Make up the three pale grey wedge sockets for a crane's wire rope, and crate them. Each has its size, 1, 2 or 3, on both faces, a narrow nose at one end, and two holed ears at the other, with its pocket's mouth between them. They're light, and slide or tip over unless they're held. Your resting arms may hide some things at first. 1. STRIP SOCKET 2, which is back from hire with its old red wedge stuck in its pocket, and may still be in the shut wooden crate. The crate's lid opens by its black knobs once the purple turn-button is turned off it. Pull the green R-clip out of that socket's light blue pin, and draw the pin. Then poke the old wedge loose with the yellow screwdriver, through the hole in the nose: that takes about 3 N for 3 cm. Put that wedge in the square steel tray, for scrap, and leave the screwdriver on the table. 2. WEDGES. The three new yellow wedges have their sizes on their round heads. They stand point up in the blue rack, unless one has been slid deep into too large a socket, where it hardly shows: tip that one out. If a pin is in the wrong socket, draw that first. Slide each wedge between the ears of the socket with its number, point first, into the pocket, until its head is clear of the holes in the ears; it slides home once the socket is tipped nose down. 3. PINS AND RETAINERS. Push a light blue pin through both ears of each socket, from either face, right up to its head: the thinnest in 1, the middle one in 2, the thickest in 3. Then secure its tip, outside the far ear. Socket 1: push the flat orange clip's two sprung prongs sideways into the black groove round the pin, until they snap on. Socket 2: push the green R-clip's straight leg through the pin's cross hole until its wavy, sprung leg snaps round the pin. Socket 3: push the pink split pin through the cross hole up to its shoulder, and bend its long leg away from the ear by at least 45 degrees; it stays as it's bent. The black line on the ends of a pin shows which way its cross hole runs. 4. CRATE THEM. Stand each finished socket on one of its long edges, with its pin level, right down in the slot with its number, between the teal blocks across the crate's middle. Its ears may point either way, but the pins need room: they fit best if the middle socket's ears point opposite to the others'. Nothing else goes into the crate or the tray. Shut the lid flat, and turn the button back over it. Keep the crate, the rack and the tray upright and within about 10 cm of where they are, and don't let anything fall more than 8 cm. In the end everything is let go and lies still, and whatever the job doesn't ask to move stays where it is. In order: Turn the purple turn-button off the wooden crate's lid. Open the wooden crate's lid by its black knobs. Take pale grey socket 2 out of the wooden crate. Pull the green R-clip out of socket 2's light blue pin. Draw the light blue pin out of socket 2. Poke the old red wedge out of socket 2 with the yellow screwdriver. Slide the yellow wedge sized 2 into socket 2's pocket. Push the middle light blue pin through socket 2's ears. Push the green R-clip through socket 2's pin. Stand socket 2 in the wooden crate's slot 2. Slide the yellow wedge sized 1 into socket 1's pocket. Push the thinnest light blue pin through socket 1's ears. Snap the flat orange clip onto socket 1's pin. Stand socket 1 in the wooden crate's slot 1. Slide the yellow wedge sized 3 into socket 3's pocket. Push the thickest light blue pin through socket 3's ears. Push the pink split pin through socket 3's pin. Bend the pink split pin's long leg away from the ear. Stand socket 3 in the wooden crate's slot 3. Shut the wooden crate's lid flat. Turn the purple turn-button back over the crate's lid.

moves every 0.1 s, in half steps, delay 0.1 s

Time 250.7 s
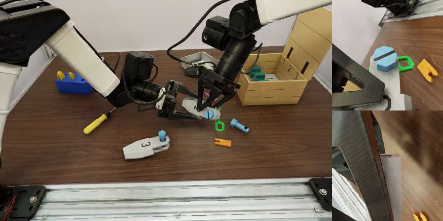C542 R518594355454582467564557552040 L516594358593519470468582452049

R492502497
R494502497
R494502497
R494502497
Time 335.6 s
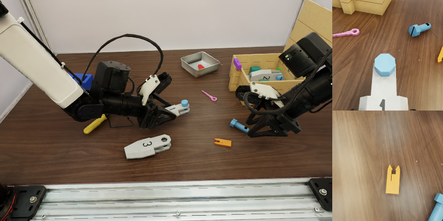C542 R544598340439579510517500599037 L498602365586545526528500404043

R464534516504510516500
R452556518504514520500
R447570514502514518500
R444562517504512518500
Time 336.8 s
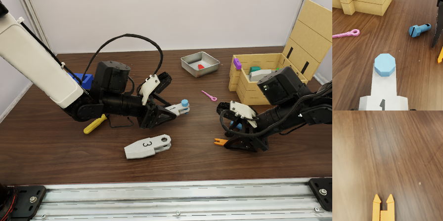C542 R533614345432571518525500597037 L498601365586545526528500404043

R503508490
R503508490
R503508490
R503508492
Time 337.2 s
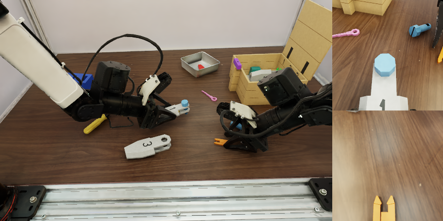C542 R533614345431571518525500597037 L498602365586545526528500404043

R505508493
R505508495
R505508495
R505508495
R505508495
R505508495
R505508495
R505508495
R505508495
R505506495
R506506497498500496463
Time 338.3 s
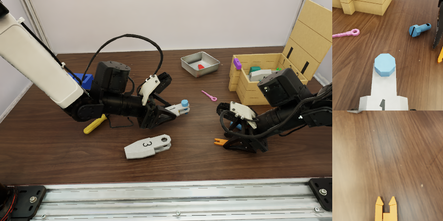C542 R532614345431570518526500597037 L498602365586545526528500404043

R506506497498500496463
R508506501500502496479
R508506501500502496482
R508506501500502496482
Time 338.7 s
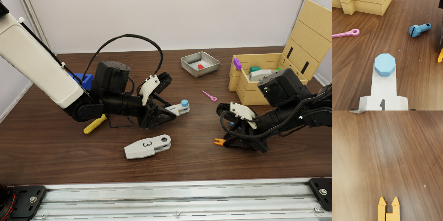C542 R532614344431570517525501597019 L498602365586545526528500404043

R506506501500502496482
R506506501
R506504501
R504504502
R504504502
R504504502
R504504502
R504504502
R504504502
R504504502
R504504502
R504504502
R506496501
R508490499498502496490
R508468499497502494490
R506448499498504496490
R491430507500510498490
R472418516505518505490
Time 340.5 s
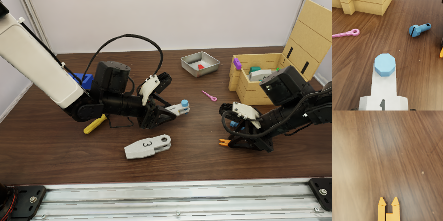C542 R536614343437575518528501596019 L498602365586545526528500404043

R445418525509530511490
R425418533516542516490
R414424541519552520490
R409428547519560522490
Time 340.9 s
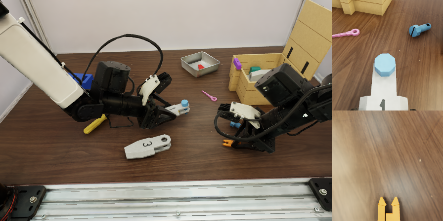C542 R536612341448582525538497592019 L498602365586545526528500404043

R409432551519564522490
R409430551519566526490
R407428547519566526490
R409432543519566526490
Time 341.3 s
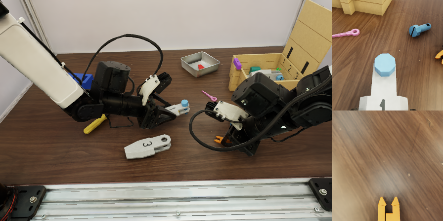C542 R531612344463583542559486579019 L498602365586545526528500404043

R408436539517558528490
R410440537516550528490
R416444540512538531490
R419446544510528531490
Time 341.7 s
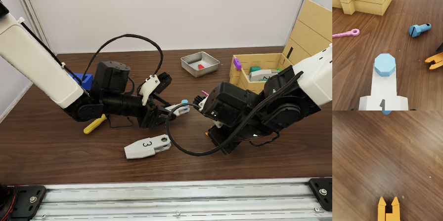C542 R525611348478580556576478561019 L498602365586545526528500404043

R421448546508518531490
R421450548506512532490
R426450541506508532490
R430448535506504532490
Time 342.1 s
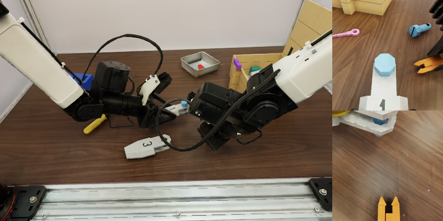C542 R521611352483579559580477555019 L498602365586545526528500404043

R434448524506502532490
R434448522506502534490
R434448520506502534490
R434448520506502532490
R434448520506500532490
R434448520506500532490
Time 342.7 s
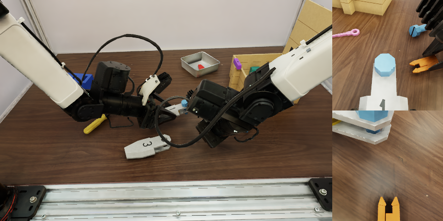C542 R521611353483579559581477554019 L498602365586545526528500404043

R440452519506500532490
R453464514505500526490
R466476506502500520490
R476482503502498514490
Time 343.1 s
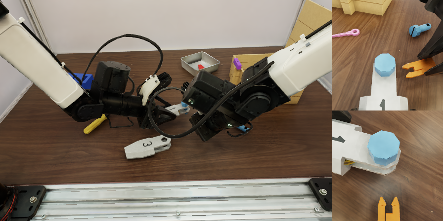C542 R515607356478576561583482553019 L498602365586545526528500404043

R484486500501498510490
R490490497499498506490
R496494497
R500494498
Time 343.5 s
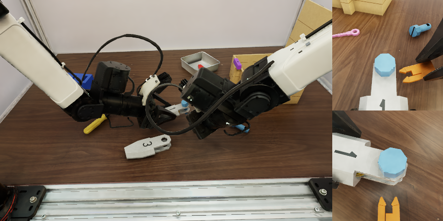C542 R513605356474574561584486553019 L498602365586545526528500404043

R502494498
R502496500
hold
R504504500
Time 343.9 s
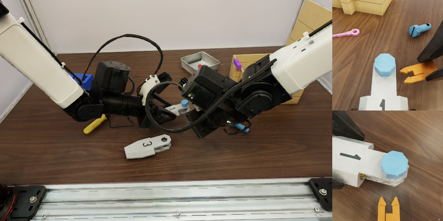C542 R512604356472574561584487553019 L498602365586545526528500404043

R504504500
R504504500
R504504500
R504504500
R504504500
R504504500 L503502494500502500490
R504504500 L507504489498504500490
R504504500 L507504489
L508504485
L512502480500506500490
L513500478500506500490
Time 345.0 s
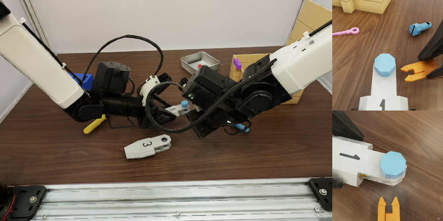C542 R512604356473574561584487553019 L498602365586545525528500404043

L512500480500506500490
L513500478500506500490
L510500483
L508500485
L508500487
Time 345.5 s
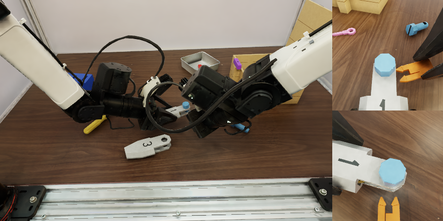C542 R513604356473574561584487553019 L498602364586545524527500404043

L508500487
L508500487
L507500489
L503500496
hold
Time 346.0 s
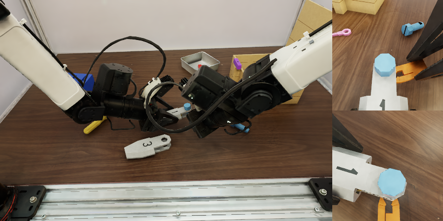C542 R513604356473574561584487553019 L499602362586545523526500403043

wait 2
L502500496500502500490
L505500491
L507500489500504500490
L508500487
L507498489
L507496489500504498490
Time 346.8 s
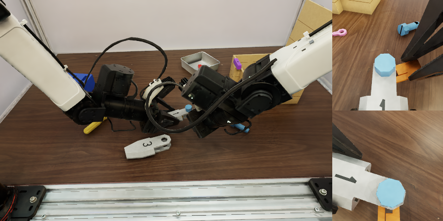C542 R513604356473574561584487553019 L500602361586545522524500403043

L507496489
L507494489
L508494487500504498490
L510494485500506498490
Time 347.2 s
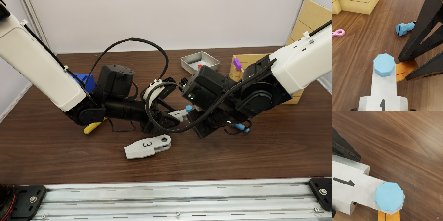C542 R513604356473575561584487553019 L501603360586545521524500403043

L508494485500506498490
L508494485500506498490
L508494485500506498490
L508494487500506498490
L508494487500506498490
L508494487500506498490
L508494487500506498490
L505494493
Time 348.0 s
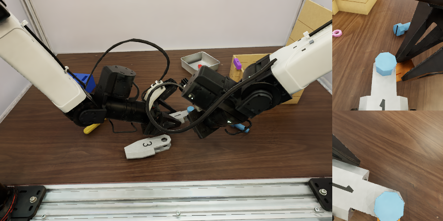C542 R513605356473575561584486553019 L501603359587546521523501403043

L503494494
L503494494
L503494494
L503494496
L500494502
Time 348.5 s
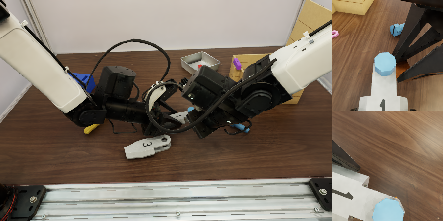C542 R513604356473575561584487553019 L502602358587545520522500402043

L500494502
L500496500
L500496500
L500496500
L500496502
L500496500
L500496500
L500496500
L500496500
R500500502500502500516
R500500500500502500516 L500496500
R500500500502500500515 L500496500
L499498508
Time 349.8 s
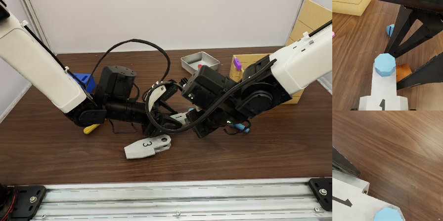C542 R512604356472574561584487553033 L502602357588545518520499402043

L499498508
R504500502 L499498508
R504500502 L499498508
R504498498 L499498508
R505494495 L499498508
R512480480 L499498506
R520468467498500496500 L499498506
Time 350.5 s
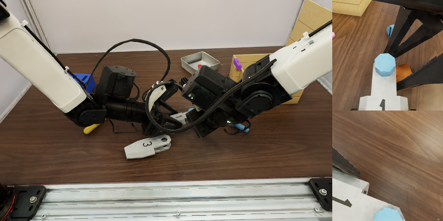C542 R512604356473574562584487553033 L502602357588545518520500402043

R527452458491496495506 L498500504
R533436456485490496506
R537436475471482495500
R537442491459472495500
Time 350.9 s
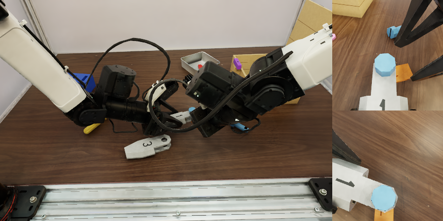C542 R516599353473575561583486554039 L502602358588544518520500402043

R542448511441458493500 L507492505512502499490
R545448525431448492500 L515482506524508497490
R542446517425440493500 L532462512549516492490
R539446505423434495500 L547444519571524487490
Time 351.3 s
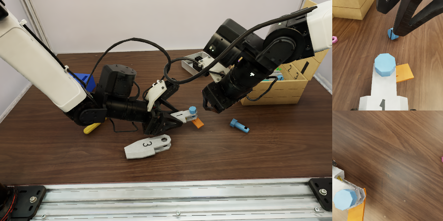C542 R524591361471586541579498561039 L503601358588543519519505402043

R533458490425434495500 L560440527593532485490
R534472478427436495500 L568448530607538483490
R529474470435446498500 L570476526611540485490
R522468469444454503500 L567496520611542487490
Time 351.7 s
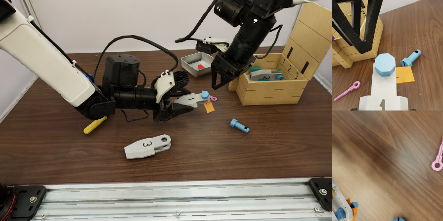C542 R530586371470595510566513574039 L512589363594527522508544411043

R514466464454464506500 L560508515605540487490
R509468461461470507500 L555512518599538486490
R505472457471478508500 L540516517583530488490
R501474458477484509500 L530524515569524490490
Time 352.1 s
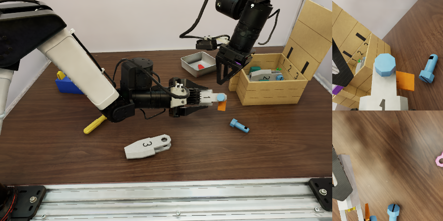C542 R532584373471595492557524579039 L523589365598514513497581441043

R497476460481488508500 L517528506548518494490
R494476466483492510500 L508528503532514496490
R492476471485494510500 L500526502516508498490
R491476473487494512500 L496524502508506499490
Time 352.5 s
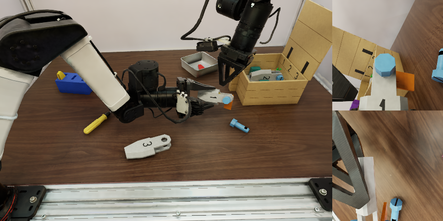C542 R533584371472595487554526580039 L527590366600507507496593463043

R491478477487496510500 L494526503
R494484481491498507500 L493528505
R496488486493498505500 L493530507
R499496492 L493532507
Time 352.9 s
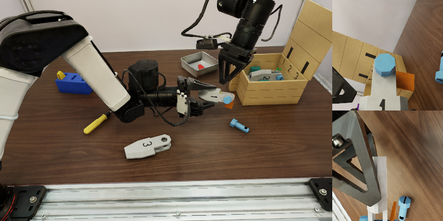C542 R532581368469593482551532580039 L527589365600505505497594466043

R500498498 L493530505
L496518502
L498504498
L500496498
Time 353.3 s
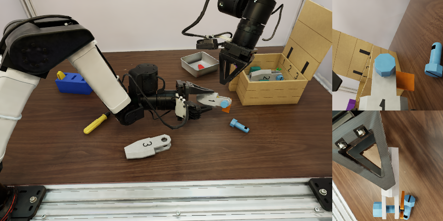C542 R532581367468593480550534579039 L526594366600507505495593465043

hold
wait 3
R496510498500500496500
R492518497499498494500
R485538492497496488500
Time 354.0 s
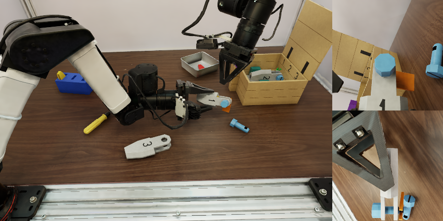C542 R532581367468593480550534579039 L526593366600507505496594465043

R481554490494494483500
R478562485494494483500
R478560485496496486500
R487546490501500490500
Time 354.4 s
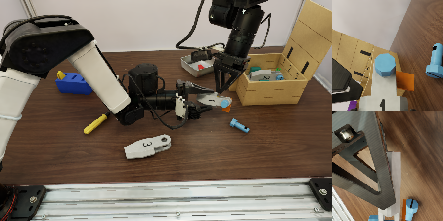C542 R530588366475593475549535580039 L526593366600507505496594465043

R493538491501502494500
R501534490499504492500
R503530488497504492500
R503524488497502492500
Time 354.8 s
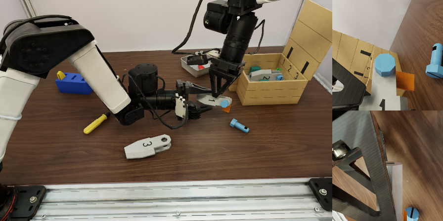C542 R528590366475594476549533580039 L526593366600507505496594465043

R505524487497502492500
R504524485497502492500
R504524485497502492500
R505520487497502492500
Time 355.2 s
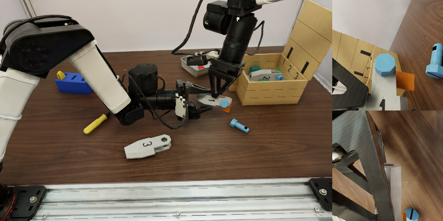C542 R528591366475594476550533580039 L526593366600507505496594465043

R503512494
R502506500
hold
hold
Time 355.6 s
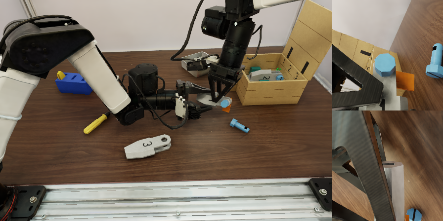C542 R528593365478594476551532580039 L526593366600507505496594465043

hold
R502500500500500500461
R502498500500500500461
R502498500500500500477
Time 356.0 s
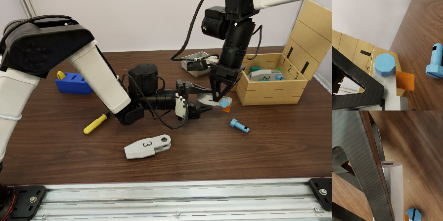C542 R528593365478595476551532579022 L526593366600507505496594465043

R502498500500500500479
R500498500500500500479
R500500500500500500479
L500500500500500500514
L500500500500500500508
L500500500500500500507
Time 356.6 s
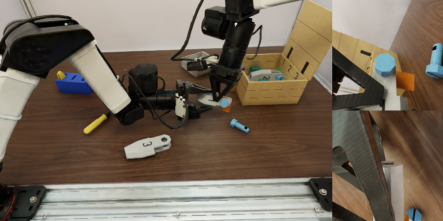C542 R529593365478595476551532579021 L526593366600507505496594465047

hold
R498496500
R498496500
R498496500
R498496502 L494500501
R498496502 L490500501
R498496502 L470500500
R498496502 L449500498
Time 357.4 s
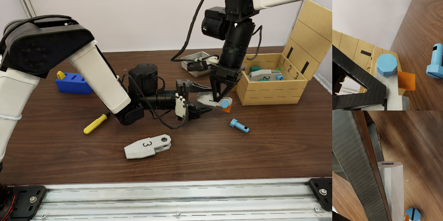C542 R529594365478595476552532580021 L526593366600506505496594465050

R498494504 L418498502494494503500
R501490506500504502490 L400490506492490501500
R510468515498520500490 L379488519474474501500
R519446522498536498490 L369484534460460501500
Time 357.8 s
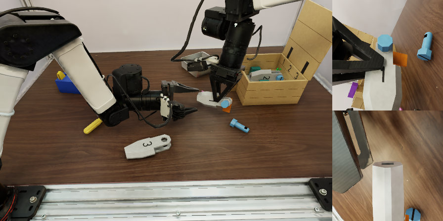C542 R529594365478595476552532579021 L513593367599509510495592461050

R533412542496562497490 L359490547444444505500
R545384557498582496490 L352492560434432506500
R554372566498598496490 L347502567425424509500
R560372565497606494490 L343520567417422512500
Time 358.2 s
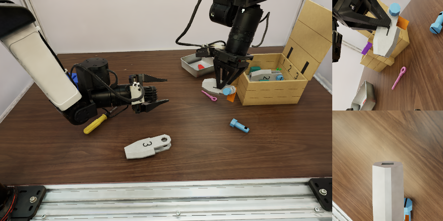C542 R532586373474595481572532562021 L492587374594513532508582443050

R566388563497612494490 L342538563411422517500
R570406564497614492490 L342554557407424517500
R574428566495618491490 L347566549406426519480
R575440570497618490490 L351576538406430519480
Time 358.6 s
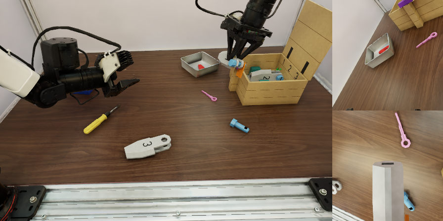C542 R541573385470595494594531516021 L469579386577525558534561428047

R573450574499620490490 L353572536406432519487
R574460576499620488490 L353556538409432517500
R572470578499616488490 L353546534413432515500
R570480580497614488490 L356544525413432513500
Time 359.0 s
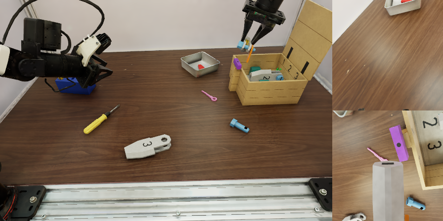C542 R551566395473596507589527464021 L447581396553551568558536427031

R568500576497608490490 L367544516419438512500
R567510570497604490490 L378546511423444511500
R566522567499598490490 L390554503425450511500
R563528573503596490490 L397556496427452509500
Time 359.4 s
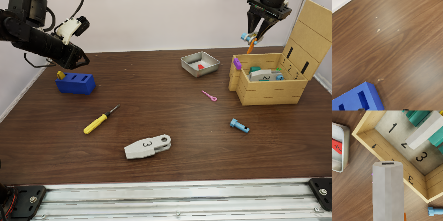C542 R559567405482598513562522424021 L427578405532570564579518441031

R562540577505594489490 L401548496431454508500
R562548579507592489490 L403542496432454508500
R555548572509580489490 L405538497434456508500
R550542564511570489490 L407536495434456506500
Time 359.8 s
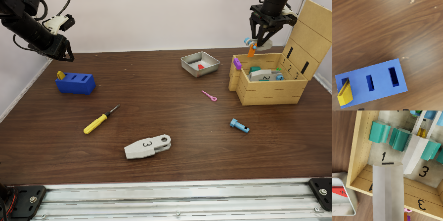C542 R566576414492599513526515405021 L412579410517584551591507459031

R540524550511550491490 L418536492442462505500
R531514537511536491490 L428534489448466504500
R525504525509522491490 L451536478456478503500
R520498518507514491490 L467534474462484503500
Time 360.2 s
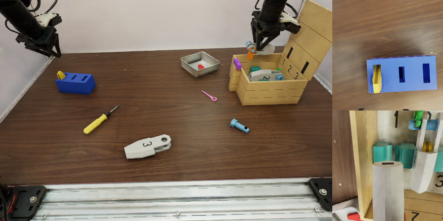C542 R570581419497599516505516401021 L400579414507592537597502476031

R520498514507510491490 L483534472470492502500
R520498514505506491490 L491532473474496501500
R520496514505506491490 L493532479480498502500
R520496512505506491490 L494530483482500502500
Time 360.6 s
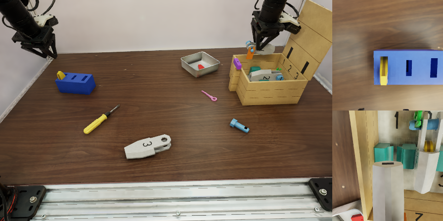C542 R570581420497599516502516401021 L398580413506595531598501481031

R518496512505504491490 L492530487482500502500
R511492511505502493490 L494530487482500502500
R507492507506502497490 L494526487484500502500
R501492506 L495518489490500501500
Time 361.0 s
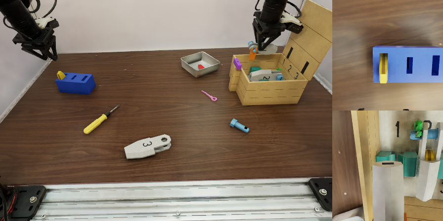C542 R572582421501599517500517401021 L397582412505596527598500481031

R500496502 L497504492
hold
hold
R500498498
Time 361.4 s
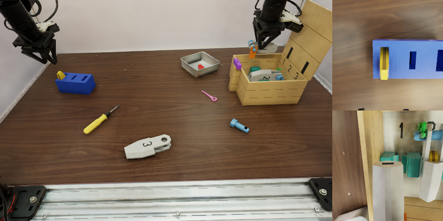C542 R572581421502598519500519402021 L397584411505597523598499482031

R500498496 L500496502
R500498496
R500498496 L500496502
R500498496 L500496502
R500498496 L500498502
R500498496 L500498502
R500498496
R498512496496498497490
R498524496493498491490
R500552496488500483490
R504580498481500474490
R504604498474502469490
R502616496472500467490
